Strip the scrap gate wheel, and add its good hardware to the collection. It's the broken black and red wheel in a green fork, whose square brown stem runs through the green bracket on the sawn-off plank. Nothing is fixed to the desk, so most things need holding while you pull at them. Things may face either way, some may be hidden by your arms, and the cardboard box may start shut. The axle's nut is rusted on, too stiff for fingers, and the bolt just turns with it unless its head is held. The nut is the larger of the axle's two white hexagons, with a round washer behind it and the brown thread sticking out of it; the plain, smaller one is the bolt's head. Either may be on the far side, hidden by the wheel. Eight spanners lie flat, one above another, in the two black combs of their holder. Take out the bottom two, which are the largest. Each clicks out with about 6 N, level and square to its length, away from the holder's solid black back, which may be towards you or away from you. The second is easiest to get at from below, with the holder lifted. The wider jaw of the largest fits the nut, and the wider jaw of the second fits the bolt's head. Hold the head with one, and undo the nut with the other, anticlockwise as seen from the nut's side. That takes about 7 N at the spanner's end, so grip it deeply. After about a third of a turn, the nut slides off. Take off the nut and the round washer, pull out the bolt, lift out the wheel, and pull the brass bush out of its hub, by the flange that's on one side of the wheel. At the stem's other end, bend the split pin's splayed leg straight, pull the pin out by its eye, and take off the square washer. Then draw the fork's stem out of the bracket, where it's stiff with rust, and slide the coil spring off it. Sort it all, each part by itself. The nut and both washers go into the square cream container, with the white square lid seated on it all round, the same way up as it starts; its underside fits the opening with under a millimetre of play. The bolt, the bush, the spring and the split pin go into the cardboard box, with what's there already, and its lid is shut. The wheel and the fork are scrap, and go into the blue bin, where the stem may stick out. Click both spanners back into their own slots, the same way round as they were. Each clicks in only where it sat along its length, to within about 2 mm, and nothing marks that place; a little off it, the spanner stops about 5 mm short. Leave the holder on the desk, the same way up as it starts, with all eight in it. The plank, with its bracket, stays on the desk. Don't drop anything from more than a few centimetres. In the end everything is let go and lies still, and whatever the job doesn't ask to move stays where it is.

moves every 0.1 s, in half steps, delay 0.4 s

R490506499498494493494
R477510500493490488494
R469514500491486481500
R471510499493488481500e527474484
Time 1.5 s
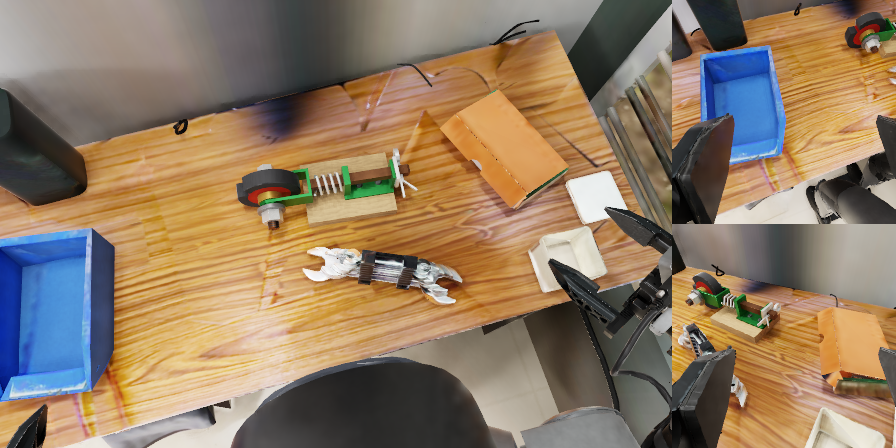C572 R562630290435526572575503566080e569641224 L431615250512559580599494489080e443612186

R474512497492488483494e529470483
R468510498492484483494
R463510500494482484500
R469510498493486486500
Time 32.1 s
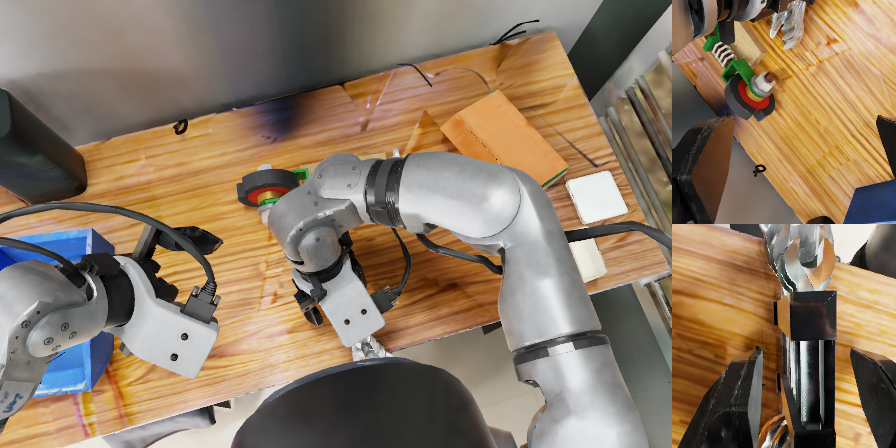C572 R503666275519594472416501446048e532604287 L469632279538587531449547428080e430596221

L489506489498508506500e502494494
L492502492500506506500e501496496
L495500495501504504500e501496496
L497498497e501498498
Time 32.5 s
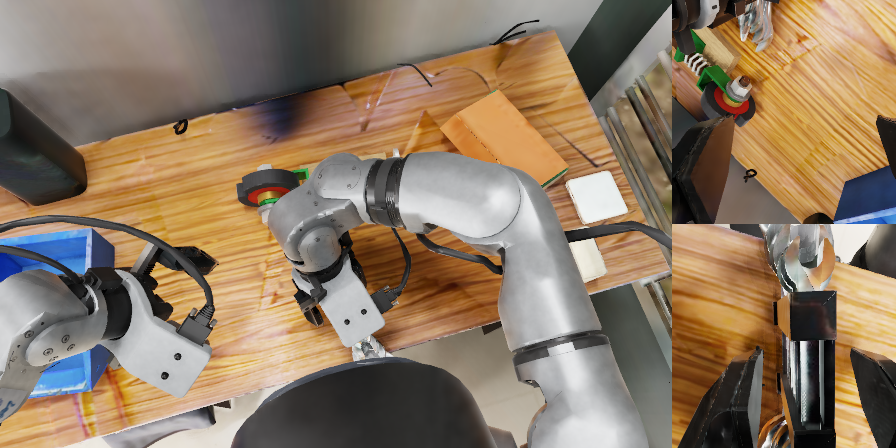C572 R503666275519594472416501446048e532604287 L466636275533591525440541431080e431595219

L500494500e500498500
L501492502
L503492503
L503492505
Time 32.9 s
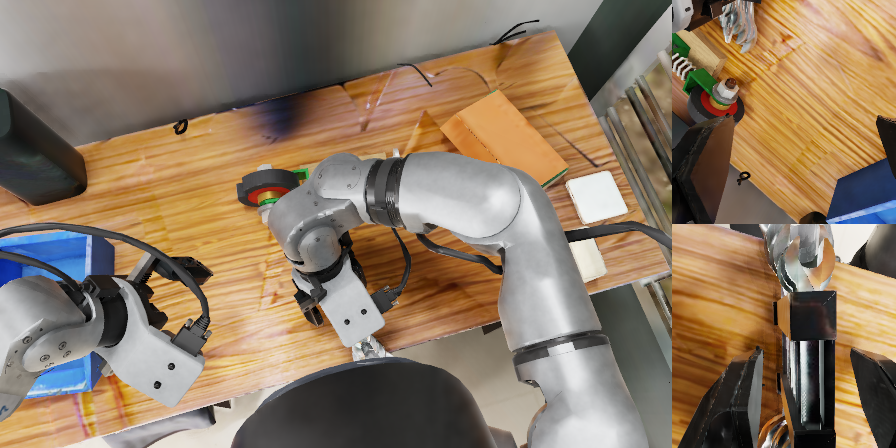C572 R503666275519594472416501446048e532604287 L464637273531592523437538432080e431594219

L503492505
L503492505
L503492503
L503492503
L501494502
L501494502
L501494502
L501494504
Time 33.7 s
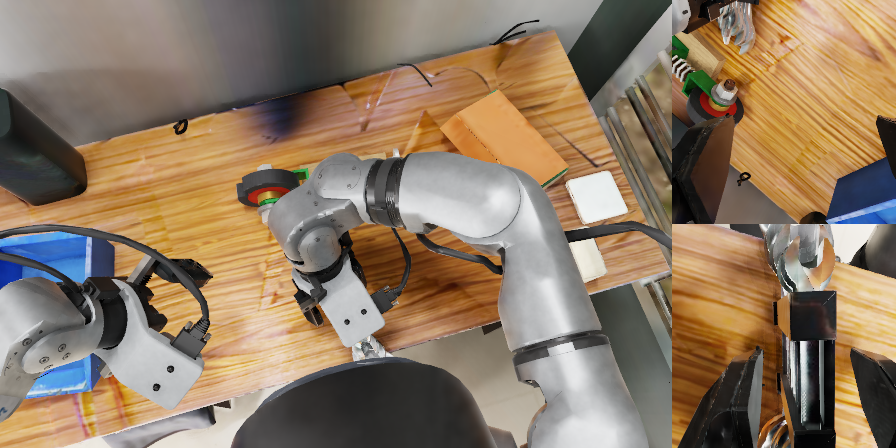C572 R503666275519594472416501446048e532604287 L464637272531592523437538432080e431594218

L501494504
L501494502
L501494504
L501494504
L501494502
L501494502
L501494504
L501494502
L501494504
L501494504
L501494504
L501494502
L501494502
L501494502
R497490503 L503494503
R496478507 L503494503
R494468509 L501494502
R493466511 L503494503
R494468513 L501494502
R493468512 L501494502
R495474511 L503494503
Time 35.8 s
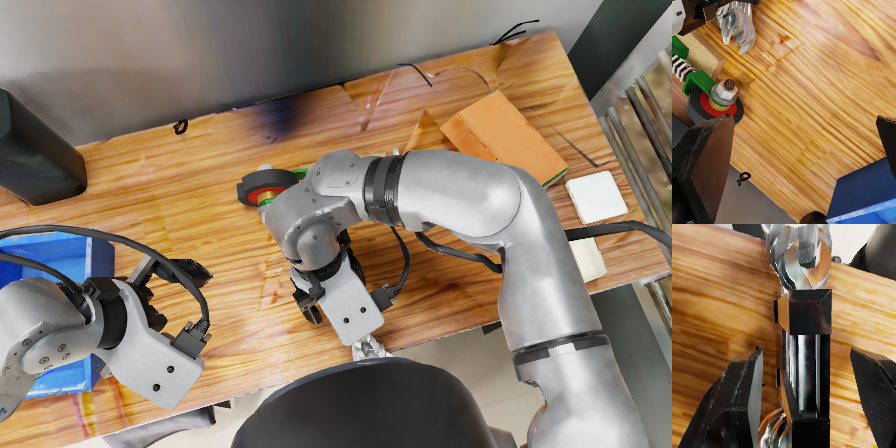C572 R503664275520594472416502445048e531602287 L464637272531592523437538432080e431594218

R496474514501498502500 L501494502
R497474518505494503500e493470496 L501494502
R498470522509492505500e493464496 L501494502
R502474523508492502500 L501494504
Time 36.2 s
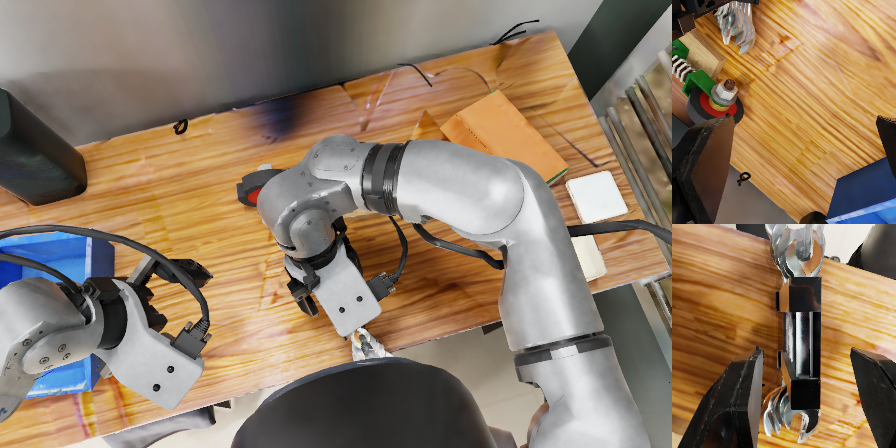C572 R502658277520594472416502445048e531599287 L464637272531592523437538432080e431594218

R503486513 L501494502
R506494522511488505500 L501494502
R511498530521480508500 L503494503
R511500530521478508500 L501494502
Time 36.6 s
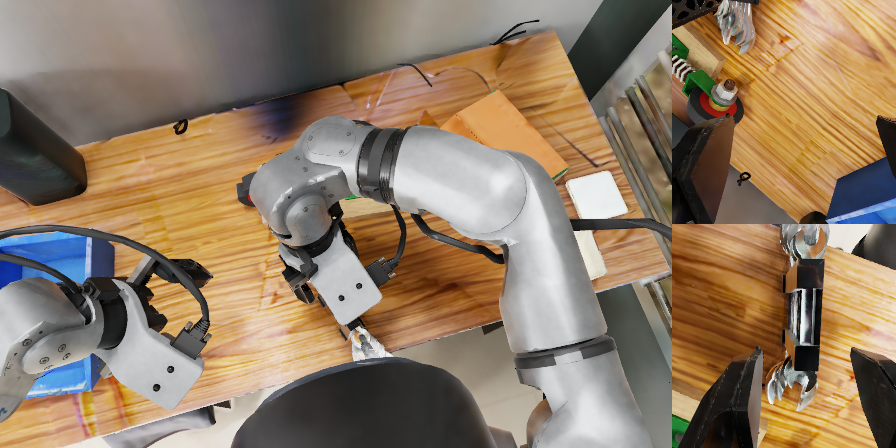C572 R501653280519595477419502441048e530595287 L464637272531592523437538432080e431594218

R508498531521476508495 L501494502
R508498533524474511495 L503494503
R510498532521478508500 L503494503
R508500531523476508500 L501494502
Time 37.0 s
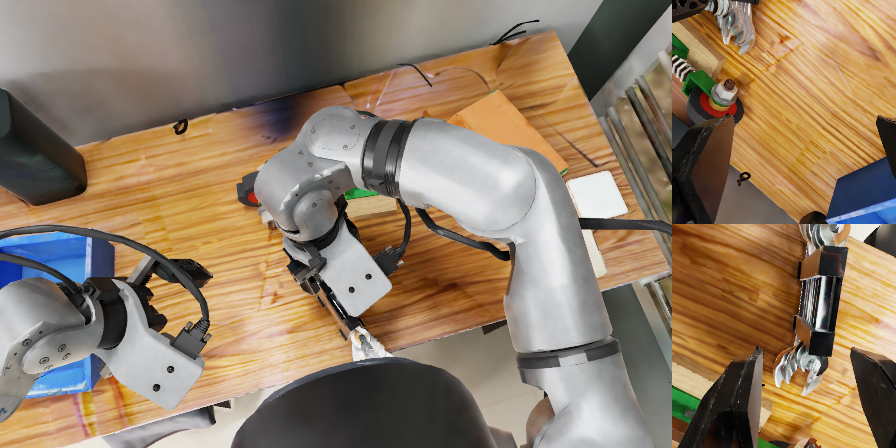C572 R502652283518597485424504435048e531593287 L464637272531592523437538432080e431594218

R508500531524472511500 L503494503
R509500527520476510500 L503494503
R509500529521476508500 L501494502
R508500531523474508500 L503494503
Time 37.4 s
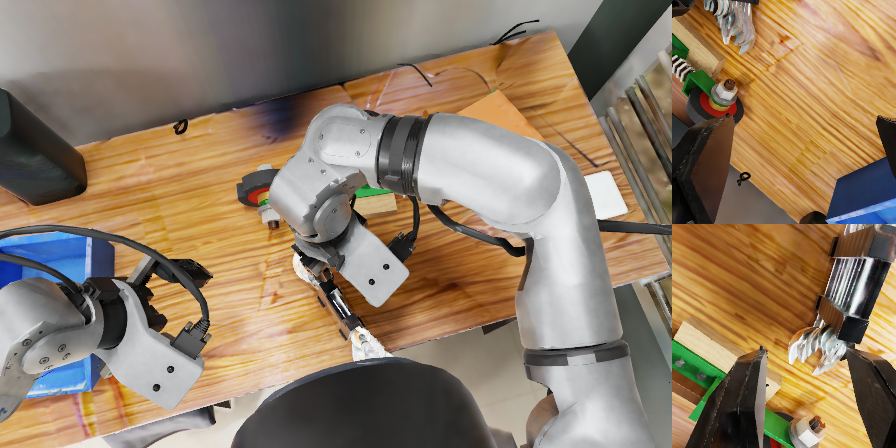C572 R504652288514599498433508426044e534591287 L464637272531592523437538432080e431594218

R509502529521476508500 L503494503
R509500529518476509500 L503494503
R506500531514474508500 L505494503
R511498536517472507500 L505496503502502501500
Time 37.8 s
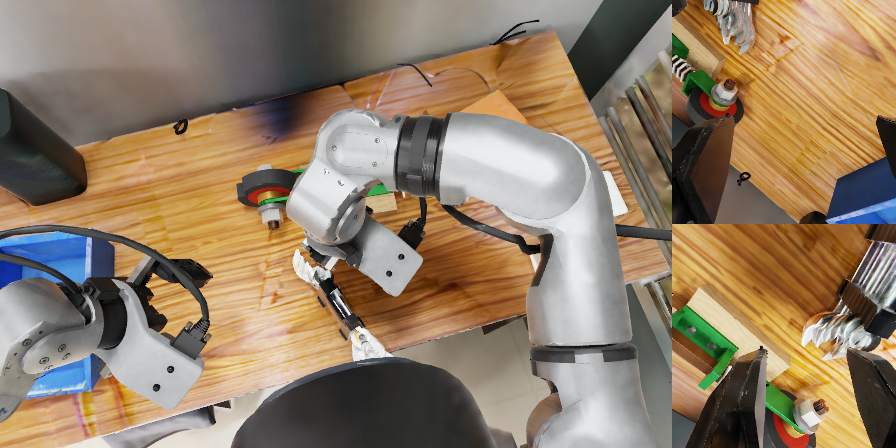C572 R505652293507599511444513419044e538591288 L464637272531592523437538432080e431594218

R508498533512474503500 L517500507498506501487
R507498527506480502500 L527504507493508502487
R506498524500482500500 L533506509491508504493
R508500525500484500500 L531506508491508504500
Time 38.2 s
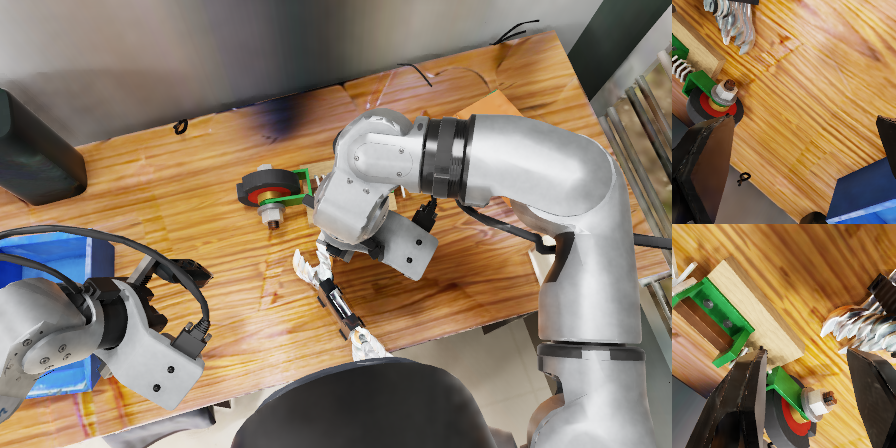C572 R507652298500598521455519412044e542593288 L464637272530592523437538432080e431594219

R508500525500486500500 L533506509491508504500
R508500525502486501500e504490499 L533508507491508504500
R505498520502490501500e503478497 L523502506495504503500
R510500523501490498500 L521502506495504503489
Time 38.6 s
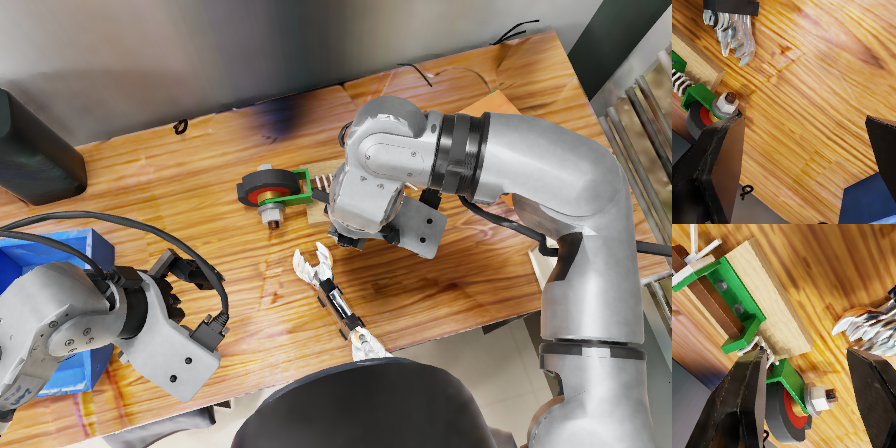C572 R508652301495597522467519407044e544595288 L468639273529594517433533433068e430595224

R509506519497488497500 L525504507493506504489
R511502528497486495500 L533506509491508504494
R511500528497484495500 L530506510491506504500
R513498530499482496500e498466493 L528506510491504504500
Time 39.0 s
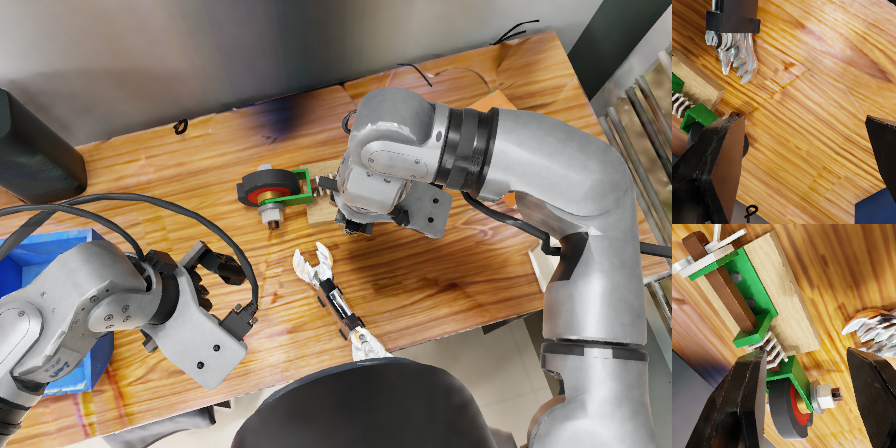C572 R508651304492598520475518405044e544594288 L473641274528595511430528434066e431597231

R510500525501486498500e498466493 L523502508495504503500
R514502524499488498500 L523502508495504505490
R515508523495488497500 L524502511493506504490
R513502530497484495500 L532504511491508504494
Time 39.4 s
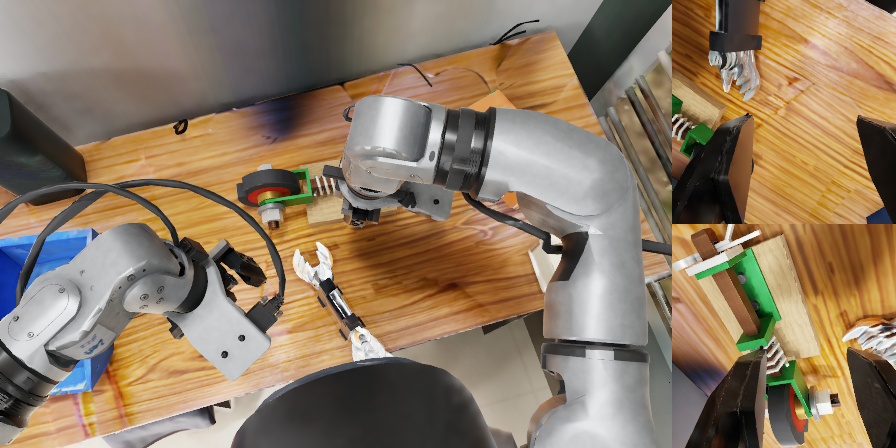C572 R509651307492599515483514402044e544592288 L478643275526597503426522436057e432598237

R513500535499484496500 L530504512491506504500
R512498532499484496500e487480494 L530504510491506504500
R510500523499490498500e487480494 L520500510495504503500e518484526
R510502523499490498500 L520500510495504503500e520480524
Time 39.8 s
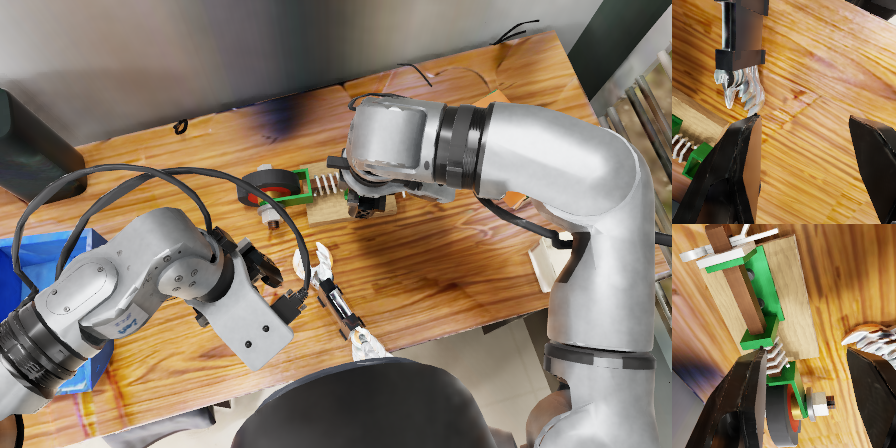C572 R510651309491599510492510401044e543587287 L482645276523597497423516438048e435599244

R513504520495488497500 L525502509495504503500
R512500526497486495500 L529506506491506502500
R513498528499486496500 L527502509493504502500
R513498528499488496500 L524498511495504503500
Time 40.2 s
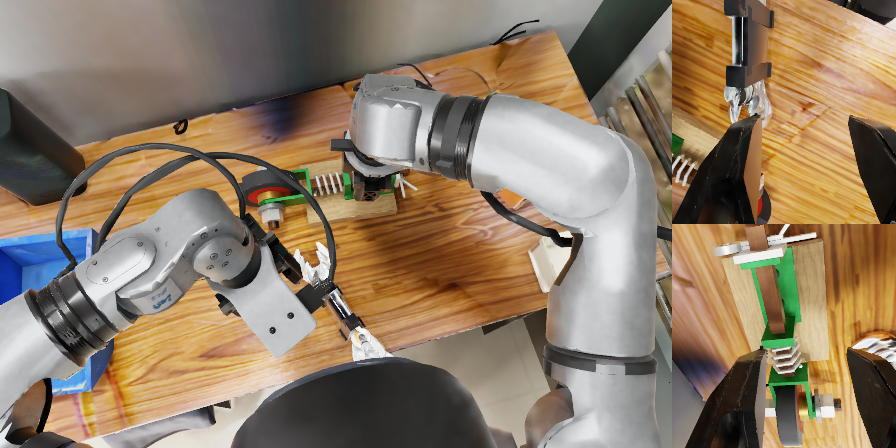C572 R511651313491599508501508400044e542585286 L486647277520597490421511440048e439599250

R514498526501490496500 L522498510495504503500
R514498524501492496500 L518496509
R513498520503494497500 L516494509498504499500e521480516
R511496520505496495500 L517494507498504499500e521478514
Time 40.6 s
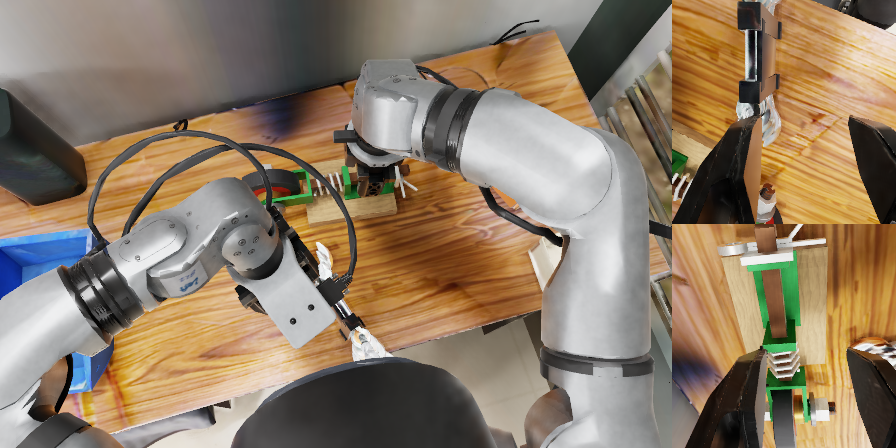C572 R511651315491600502508503400044e540584286 L491649277519597484419506442048e443599255

R510496517505498495500e485490494 L519496505498506501500
R510496517505498497500e483488493 L517498505496504501500
R509498513 L517494507
R512500516 L514492508500504500500
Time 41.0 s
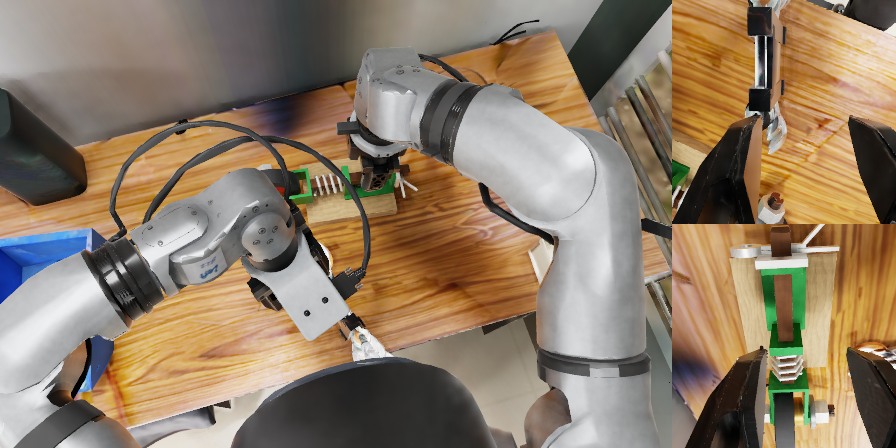C572 R512651317491600499513501401044e538584286 L493650278516597481418503443048e446599258

R510498515503500497500 L515494506
R510498515 L515494506498504499500
R511498513 L515494506e518482509
R513500514503498495500e488496497 L515494506498504499500e520482510
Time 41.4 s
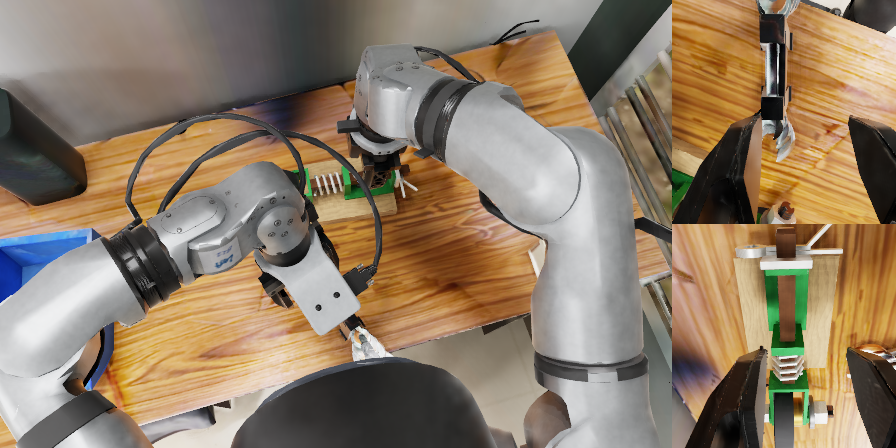C572 R512651317492600499515500401044e536583285 L496651279515596478417501445048e449598260

R512500516e488498497 L513494506
R510498515 L515496504498502499500
R512496518 L517494507498502499500
R510496515 L517494507498504499500
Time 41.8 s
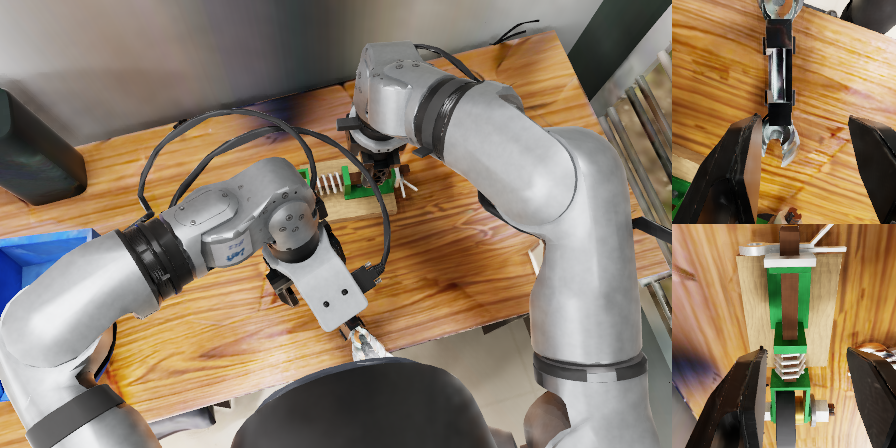C572 R512651318492600499516500401044e536583285 L497652279513596476416498447048e451598262

R511498513503500497500 L513492506
R511498513 L507492504e510486503
R511498513 L506490502e508484502
R511500511 L506490502
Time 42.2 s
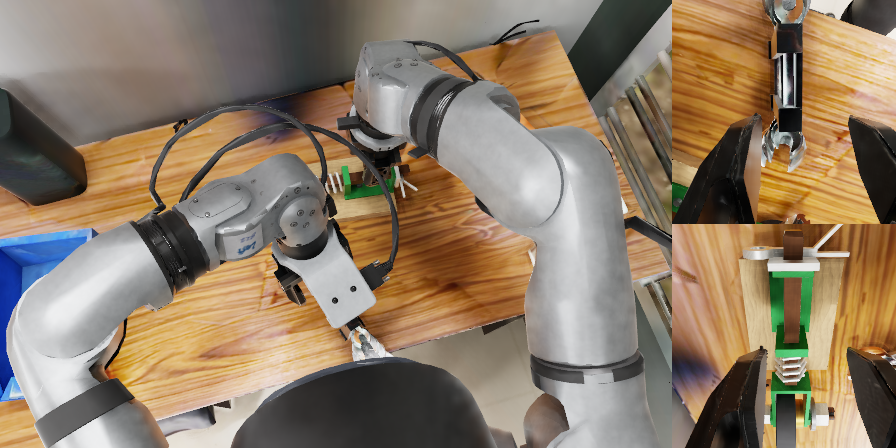C572 R512651318493600499517500401044e534583285 L499653279513596474415497447048e454597263

R513502512 L508490502
R513502512 L507490504
R511500511 L509490505
R513500512 L507492504
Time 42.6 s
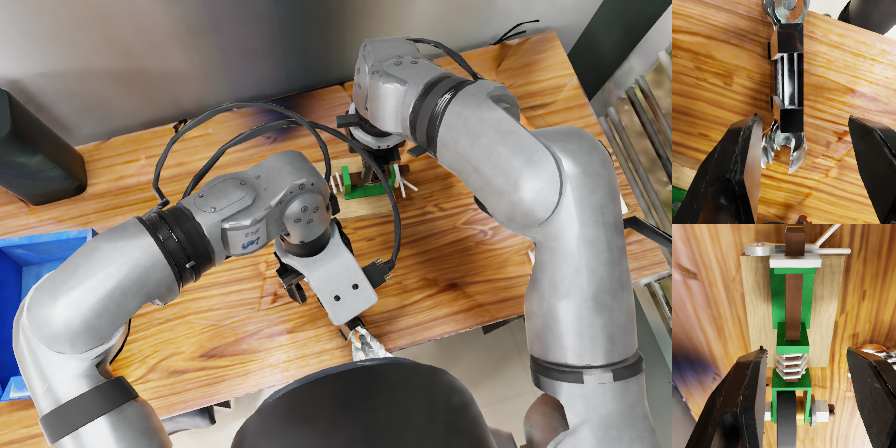C572 R512651318492600498517500401044e534583285 L499653279512595472415496448048e455596264

R513500512 L505492503
R513500512 L505492503
R513500512 L503492503
R513502512 L503492503
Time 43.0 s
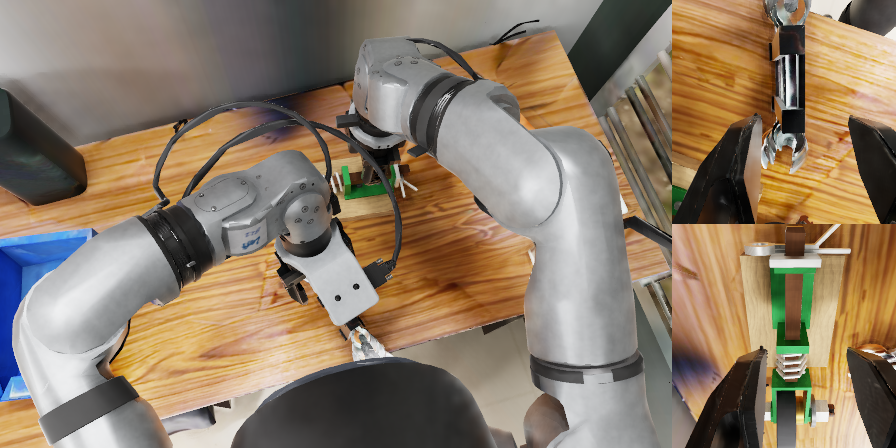C572 R512651318492600498517500401044e534583285 L499653279512595473414496448048e455596264

R513500512 L503492503
R510500511 L503492503
R510500511 L505492503
R508500508 L503494503
R508502508 L503496503
R508502508 L504498501
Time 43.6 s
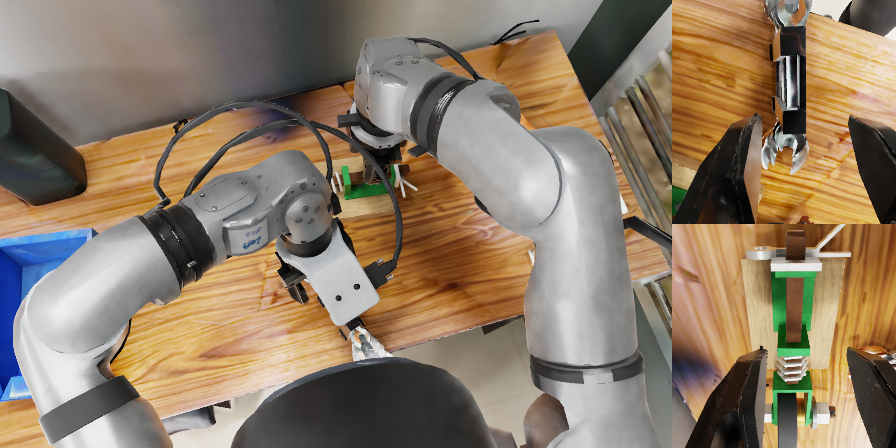C572 R512651319492600499517500401044e534583285 L500653279512595473414496448048e455596264

R509502506 L501498502
R510500509 L501498502
R509500506 L501498502
R511500507 L501498502
R510500509 L501498502
R509500506 L501498502
R510500509 L501498502
R510500509 L502498501
R510510509 L507508498
R511522511 L510520494502498501500
R511528513505500497500 L510528492502496501500
R508524515507500498500 L505532489
R508520515507500496500 L505530489
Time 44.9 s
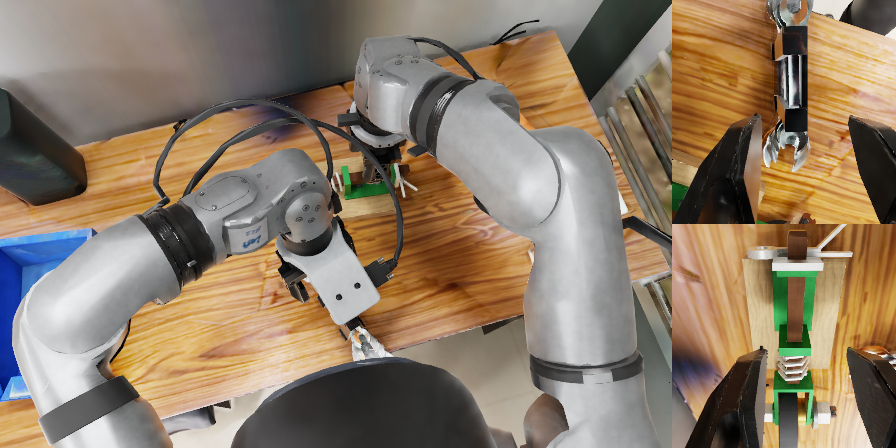C572 R512651319492600498517500401044e534583285 L500652280513596473414497448048e456596264

R509520513505500495500 L505526491500498500500
R508518510 L505526491
R508516510 L502524492
R508516510 L500522492
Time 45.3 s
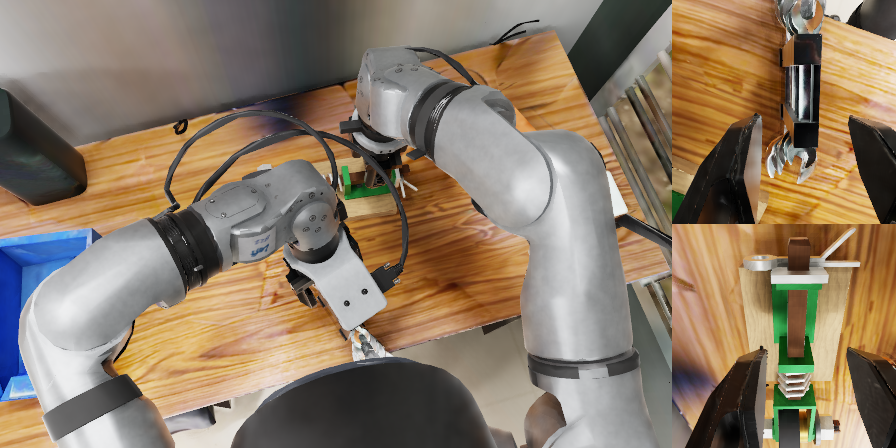C572 R513655319493600499517500401044e534585286 L502655279514596475416498447048e456597264

R508516510 L500520492
R506514510 L500518492
R506512510 L500518494
R506510510 L500516494
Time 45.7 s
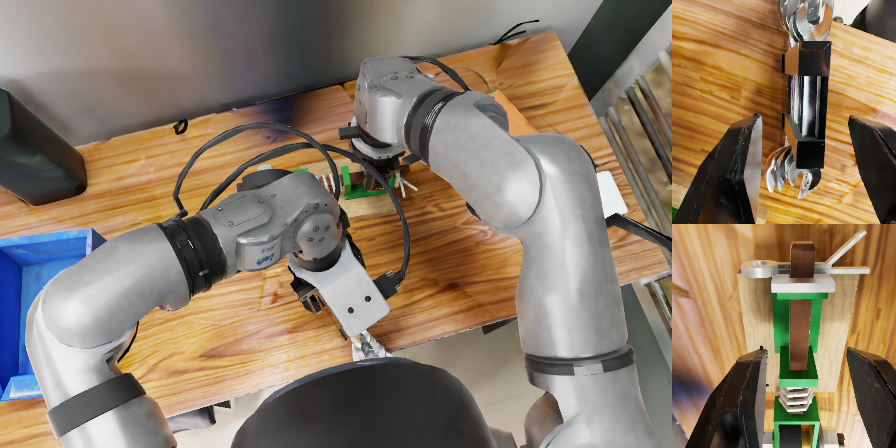C572 R513658319494600499516500401044e533588286 L503659278515596475416499445048e456599265

R506508510 L500516494
R506508510 L500514494
R506508508 L500516494
R504508507 L500516494
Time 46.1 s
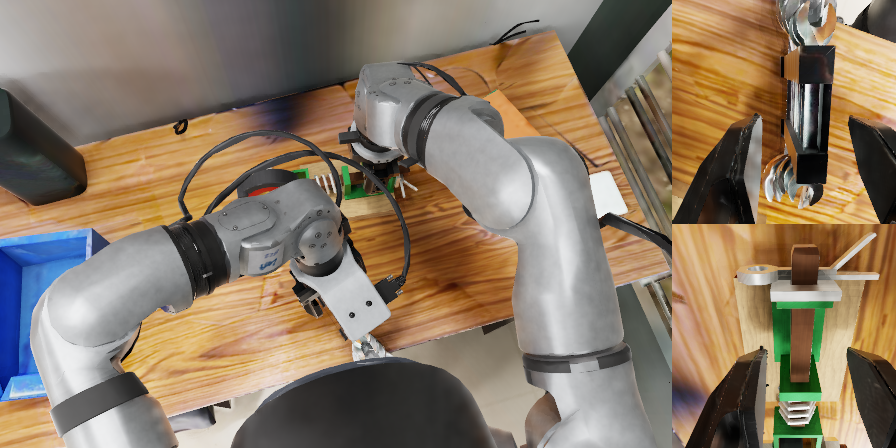C572 R513661319494600499516500401044e533589287 L503661277515596475416499445048e456600265

R504510507 L502516492
R504510507 L500516494
R504510509 L500516494
R504508509 L500516494
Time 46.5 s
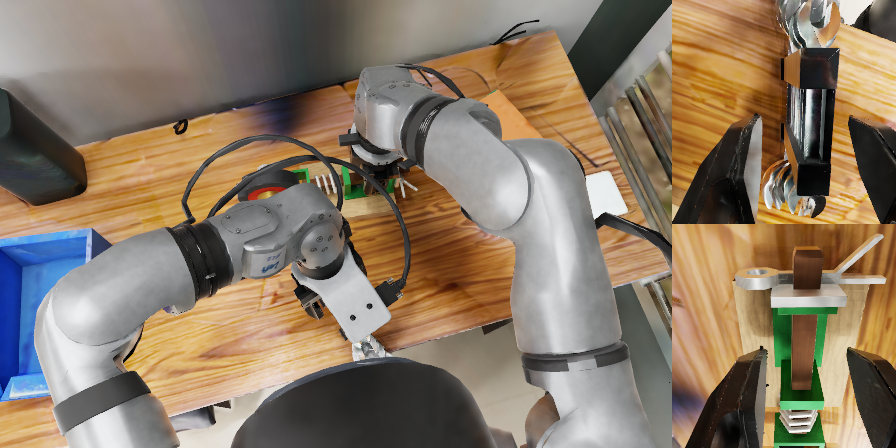C572 R513662320494600500516501401044e533590287 L503663277515596475416499445048e457601265

R504508509 L500516494
R506504510 L500512494
R506502508 L499508496
R506500508 L499506496
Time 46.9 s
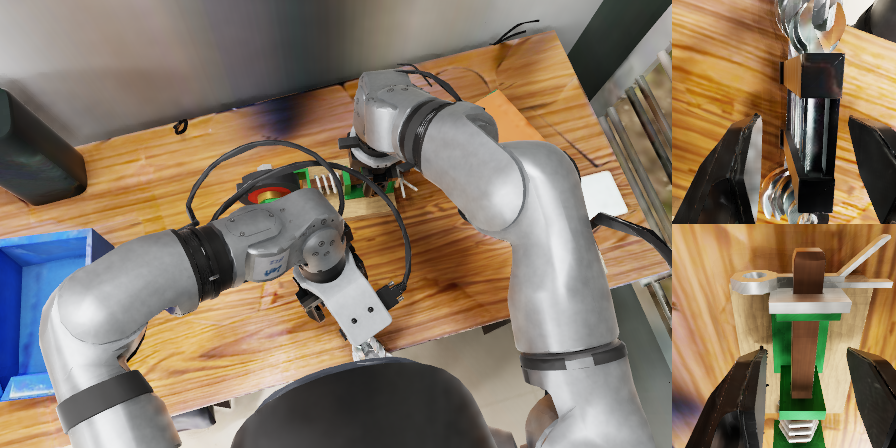C572 R513664319494600499516500401044e533592287 L504665277515596475416499445048e457602265

R506500508 L499506496
R507500506 L497506495
R507500506 L497506495
R507500506 L497506495
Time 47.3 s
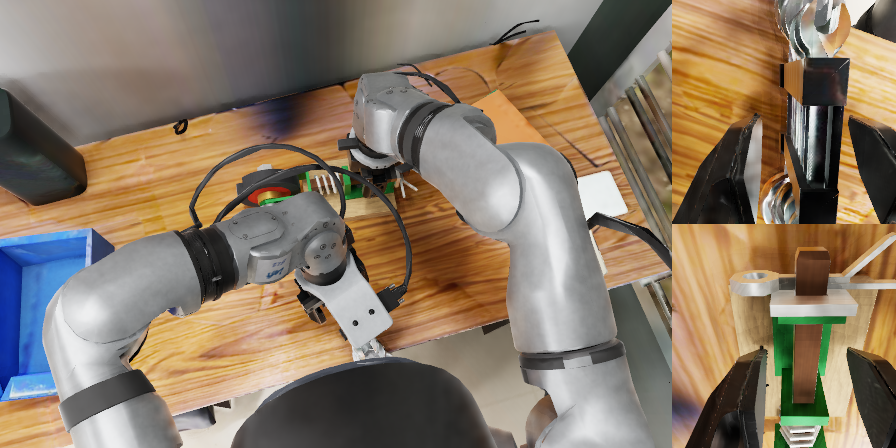C572 R513665320494600500516501401044e532592287 L504666276515596475416499445048e457602265

R507500506 L497506495
R507500506 L499506496
R507500506 L499504498
R505500505 L499504498
R505500505 L499502496
R505500503 L499502496
R503500503 L499502498
R503502503
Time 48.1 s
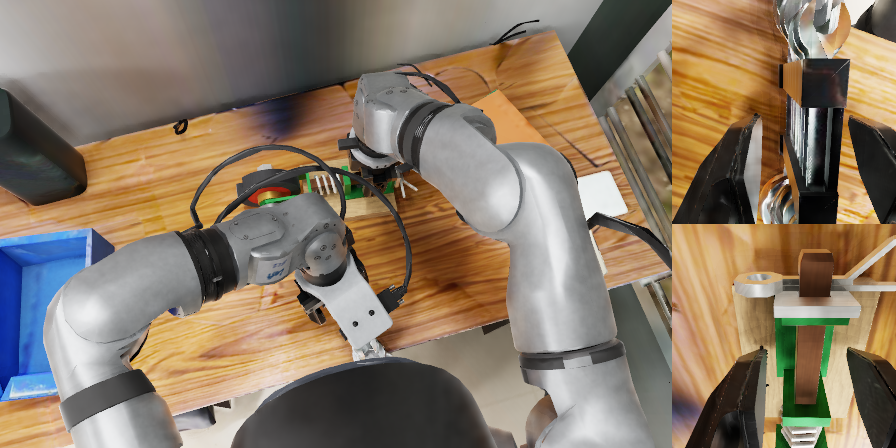C572 R513665320494600500517501401044e532592287 L504666276515596475416499446048e457602265

R504502501
R504500501 L499502498
L499502498
L499502498
hold
R503500503
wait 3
R501500502502500501460 L501500498500500500460
R501500502502500501460 L501500498500500500460
R499500502500500500471 L501500498499500502465
R499498502500500500489 L501500502502500501481
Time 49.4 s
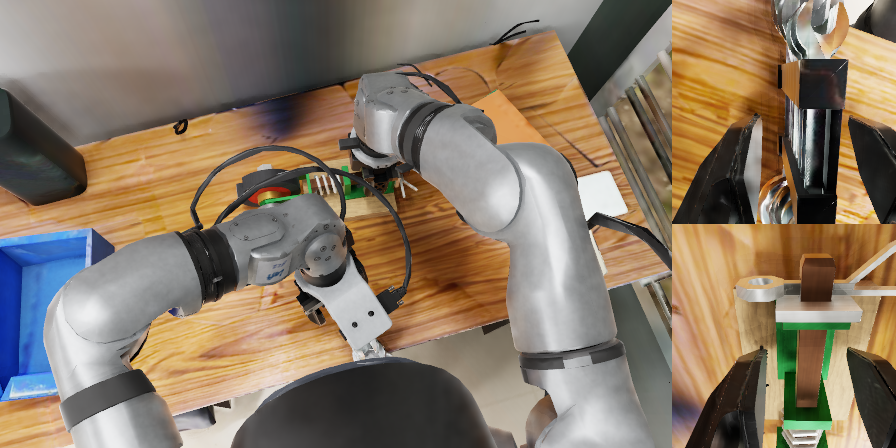C572 R514665320495600501517501401044e532593287 L504666276514596475416498446048e457603265

R499498502500500500489 L501500502502500501481
R499500502502500501489 L501500502502500499481
hold
hold
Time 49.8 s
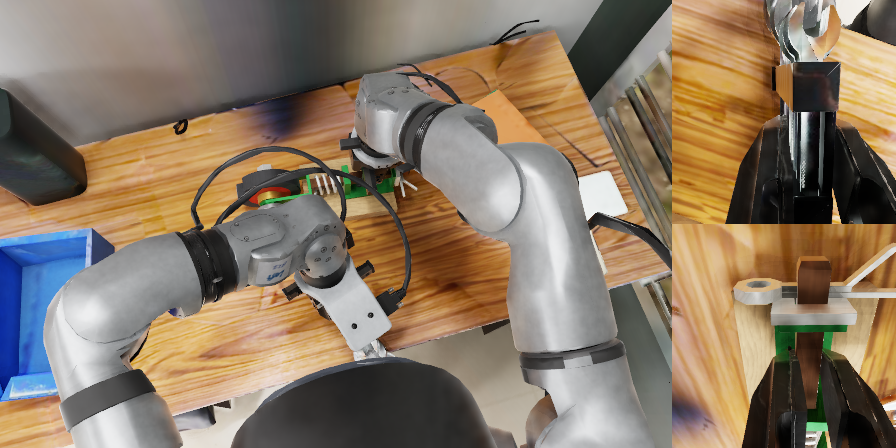C572 R514665320495600501517502401012e533593287 L503666275513596474416497446019e457603265

hold
hold
hold
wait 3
L498490501
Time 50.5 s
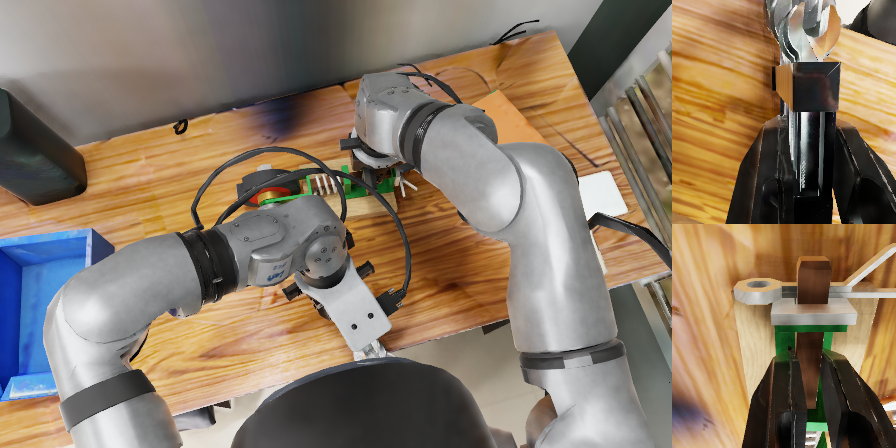C572 R514665320494600501517502401012e533593287 L503666275513596474416498447019e457602265

L494478500
L490468499
L488460499
L493456496
L495454497
L497456497
L494458500502500494490
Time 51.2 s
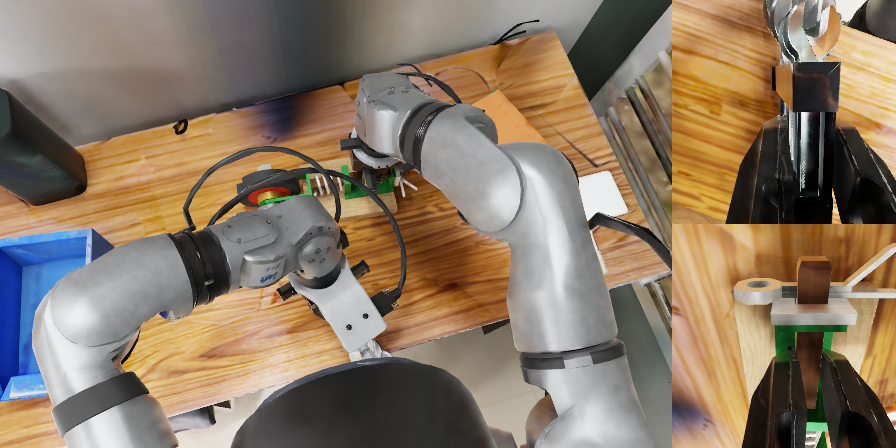C572 R514665320494600501517502401012e533593287 L502665275513596476416498446019e456601264

L491458502504502493490
L489456501505502491490
L491456502505504489490
L491456502507504488490
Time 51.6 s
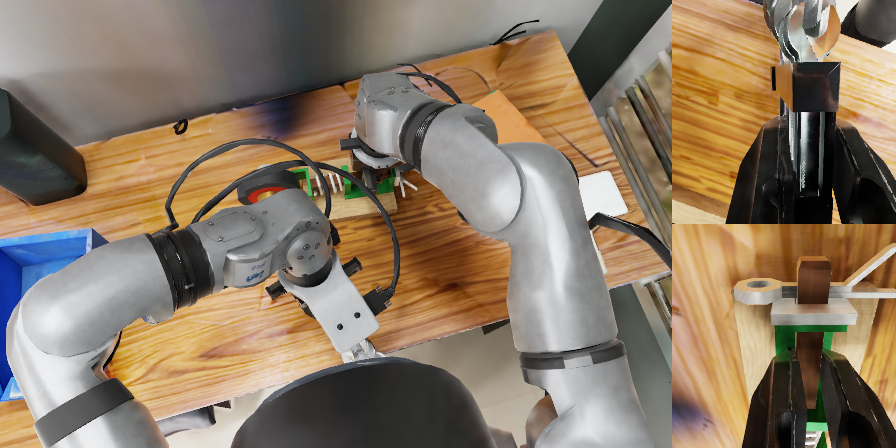C572 R514665320494600501517502401012e533593287 L500659275513596476416498446019e453597263

L495464503507504489490
L492466506510504484490
L489468510516506477490
L484466514520504472490
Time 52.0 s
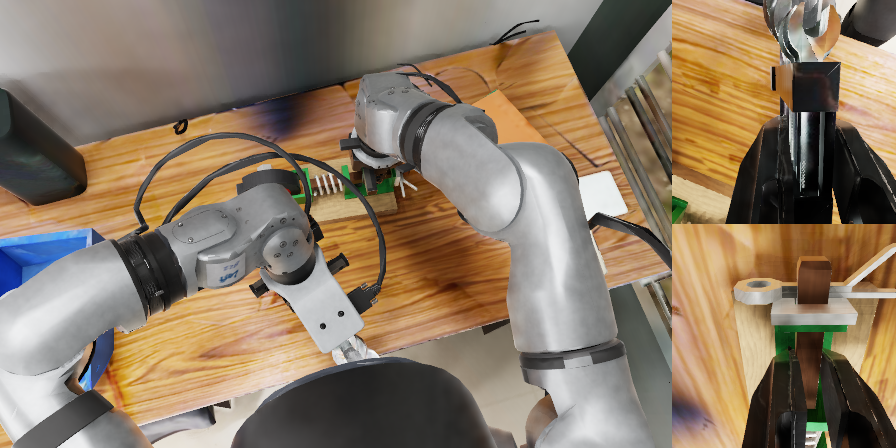C572 R514665320494600501517502401012e533593287 L496654275517596478416502446019e449595259

L486468515522506471490
L488468513523508469490
L488466515524508471490
R499498498 L488466515524508471490
